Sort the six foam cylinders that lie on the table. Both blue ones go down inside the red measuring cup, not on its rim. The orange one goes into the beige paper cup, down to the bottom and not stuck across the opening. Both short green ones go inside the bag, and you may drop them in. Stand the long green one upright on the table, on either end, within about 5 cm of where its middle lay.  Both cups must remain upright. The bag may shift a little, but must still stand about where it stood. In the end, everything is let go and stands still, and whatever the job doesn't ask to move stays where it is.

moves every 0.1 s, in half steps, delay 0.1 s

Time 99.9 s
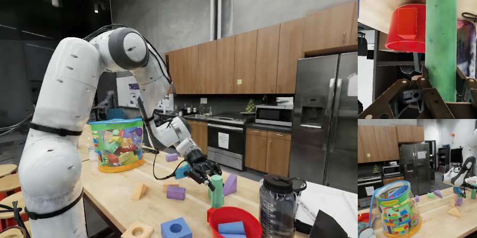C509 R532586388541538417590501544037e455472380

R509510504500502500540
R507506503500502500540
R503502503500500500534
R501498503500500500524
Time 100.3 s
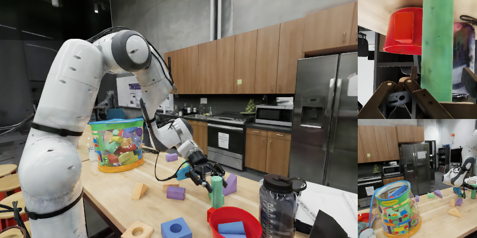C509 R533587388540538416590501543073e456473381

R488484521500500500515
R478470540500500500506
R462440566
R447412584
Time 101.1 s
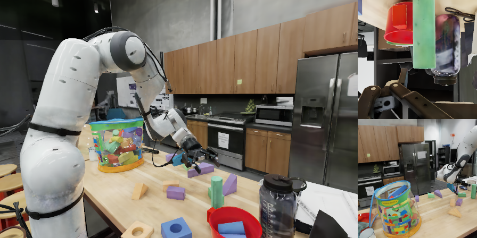C509 R528574405542538418589497545088e451472383

R476466500494502508500
R478478495494502508500
R477484492494502508500
R478484495497502507500
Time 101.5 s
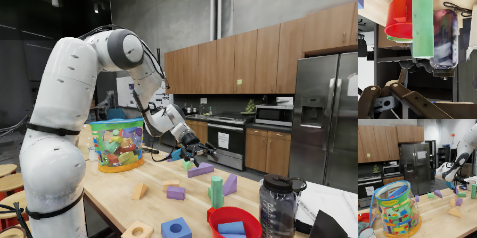C509 R528572405542538418589497545088e450471382

R478486495497502507500
R480486496498502505500
R486488498
R492492499
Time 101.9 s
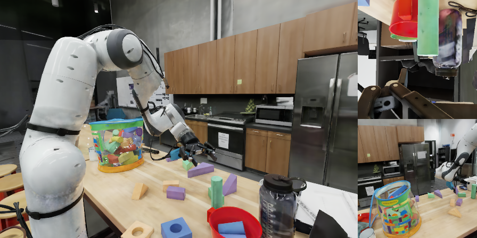C509 R525570405540538417590500543088e449471382

R497496497
hold
R500502496
R500504496
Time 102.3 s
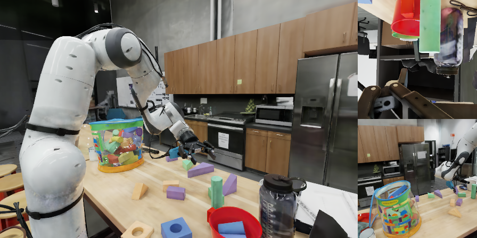C509 R525570405540538417590500544088e449470382

R500504496
R500502496
hold
hold
hold
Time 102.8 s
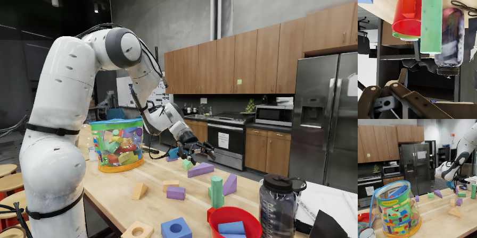C509 R525570405540538416590501544088e448470382

hold
hold
hold
hold
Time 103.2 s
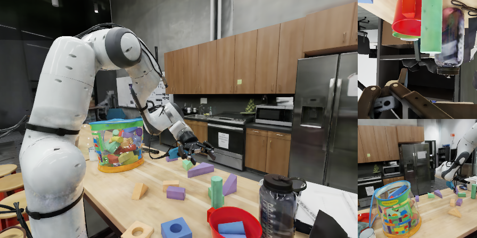C509 R525570405540538416590501544088e448470381

hold
hold
hold
hold
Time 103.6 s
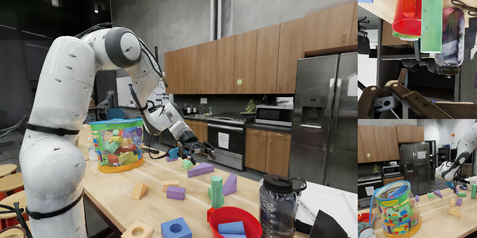C509 R525570404540537416590501543088e448470381

hold
hold
hold
hold
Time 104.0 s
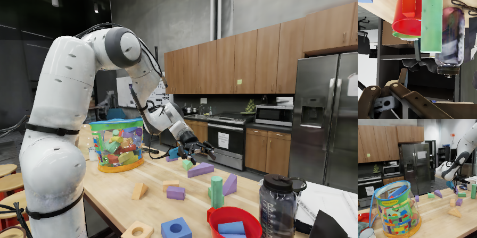C509 R525570404540537416590501543088e448470381

done
